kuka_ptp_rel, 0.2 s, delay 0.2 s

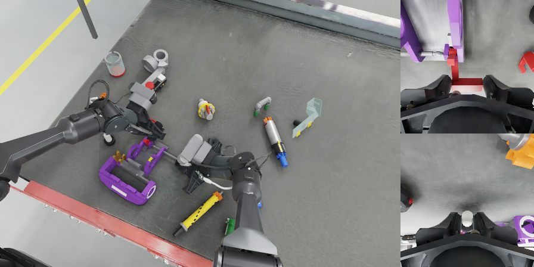R joints 13 122 -81 58 52 -105, 418 -51 23, 13 70 -70, -98 19 1, 17. L joints -19 120 -92 9 38 -18, 488 95 42, 49 -10 -87, 20 98 0, 49. Camera 131 -195 760, 46 17 -87, 35 -94 0

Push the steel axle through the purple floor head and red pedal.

R: PTP_REL {A1 0.70, A2 0.30, A3 -0.72, A4 -0.15, A5 -0.27, A6 0.92}
R: GRIP(0.0)
L: GRIP(8.0)
